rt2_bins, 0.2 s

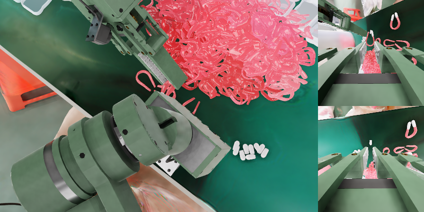R 482 31 49, 34 -3 -94, 9 100 0, 12. L 514 123 79, 0 -77 -64, -3 64 -77, 20. Camera 281 -43 762, 26 21 -94, 62 -78 0

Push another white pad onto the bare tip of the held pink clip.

0 130 128 114 128 128 124 214 128 128 128 128 128 128 212
